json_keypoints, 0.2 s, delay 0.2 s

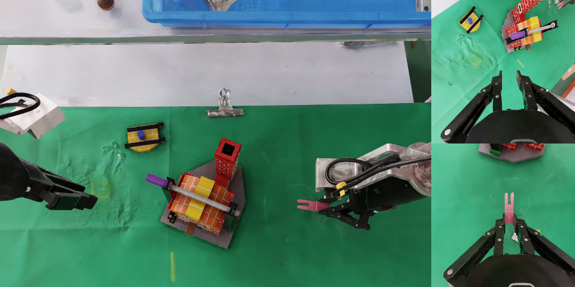R 421 -183 78, -3 34 -94, 100 -5 -5, 15. L 402 216 200, 1 -45 -90, -57 -74 36, 29. Camera 249 10 891, 33 1 -94, 2 -100 0
{"right": {"points": [424.9, -224.0, 191.0, 403.1, -181.8, 79.3, 438.3, -183.5, 77.4]}, "left": {"points": [400.5, 269.2, 307.2, 388.1, 197.6, 208.6, 415.7, 233.8, 191.0]}}

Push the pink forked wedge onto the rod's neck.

{"right": {"points": [414.3, -219.3, 207.7, 409.0, -149.1, 110.0, 424.6, -159.8, 103.5]}, "left": {"points": [400.5, 268.8, 307.4, 387.8, 197.0, 208.9, 416.1, 234.0, 190.9]}}
